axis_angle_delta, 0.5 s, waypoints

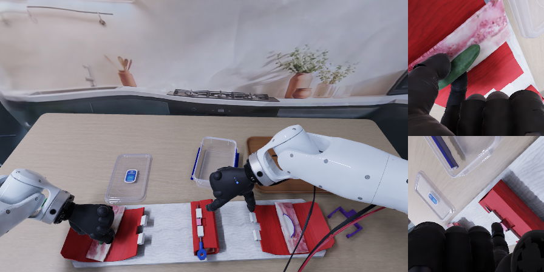R 403 -78 122, 8 -14 -99, -3 -99 13, 91, tips -43 -96 208, -35 -213 200, -10 -146 111, 0 -145 100, 18 -139 91. L 330 282 34, -17 5 -98, 3 -100 -6, 14, tips 23 139 197, 19 159 189, -2 137 116, 12 137 103, 26 136 94. Camera 84 -9 698, 69 0 -72, -1 -100 0

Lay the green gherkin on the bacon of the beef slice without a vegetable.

right position: 0.0 0.0 -0.1; rotation: -0.92 0.33 -0.21 0.1; gripper: 9.4; thumb: 0.0 0.0 0.0; index: 0.0 0.0 0.0
left position: 0.1 0.0 0.5; rotation: -0.03 -0.13 -0.99 0.6; gripper: 4.2; thumb: -0.9 -1.2 0.7; index: -0.5 1.0 0.8
